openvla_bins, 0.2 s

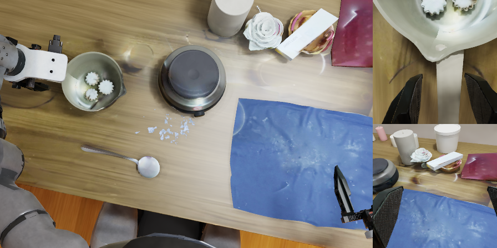R 286 71 693, -20 -90 39, 98 -15 14, 82. L -267 -94 838, 25 10 96, -12 99 -8, 41. Camera 870, 5 -13 -99

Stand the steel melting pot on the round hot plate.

128 128 128 128 128 128 255 128 128 131 128 128 128 0
